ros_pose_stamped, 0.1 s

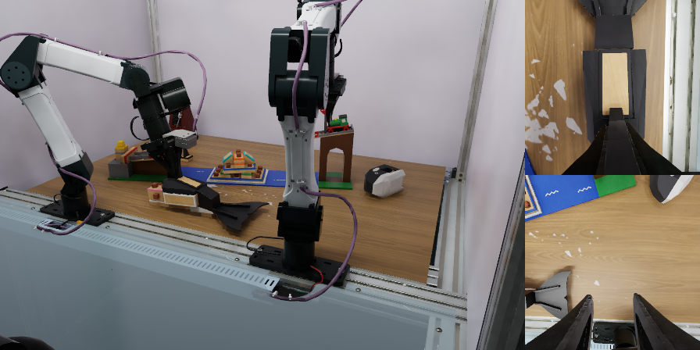R 245 -265 254, 27 3 -96, 4 -100 -2, 32. L 128 82 109, 0 -35 -94, -100 -1 0, 11. Camera -722 -550 503, 85 38 -37, 41 -91 0
right_pose: {position: {x: 0.2448, y: -0.2650, z: 0.2544}, orientation: {x: -0.990, y: -0.018, z: -0.138, w: 0.014}}
right_gripper: {position: 0.0316}
left_pose: {position: {x: 0.1279, y: 0.0815, z: 0.1090}, orientation: {x: 0.700, y: -0.692, z: 0.125, w: 0.124}}
left_gripper: {position: 0.0109}

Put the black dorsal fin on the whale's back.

right_pose: {position: {x: 0.2450, y: -0.2650, z: 0.2545}, orientation: {x: -0.990, y: -0.018, z: -0.138, w: 0.014}}
right_gripper: {position: 0.0324}
left_pose: {position: {x: 0.1278, y: 0.0816, z: 0.1088}, orientation: {x: 0.700, y: -0.692, z: 0.126, w: 0.125}}
left_gripper: {position: 0.0000}
